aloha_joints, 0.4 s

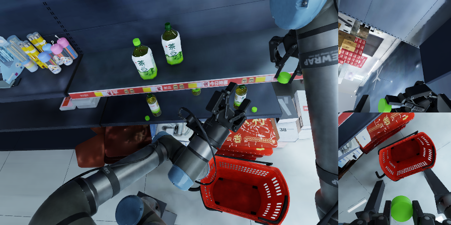R joints -55 -112 -25 -139 100 50, 477 -83 255, -16 7 -98, -27 -96 -3, 31. L joints -109 -85 -133 56 88 -116, 422 13 225, 90 -32 31, -12 49 86, 87. Camera 71 0 674, 42 35 -83, 38 -91 -19
[-1.896, -1.476, -2.323, 0.969, 1.530, -2.016, 0.99, -0.963, -1.954, -0.429, -2.423, 1.749, 0.868, 0.35]

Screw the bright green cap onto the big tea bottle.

[-1.896, -1.476, -2.323, 0.969, 1.530, -2.016, 1.00, -0.935, -1.964, -0.343, -2.413, 1.599, 0.808, 0.00]
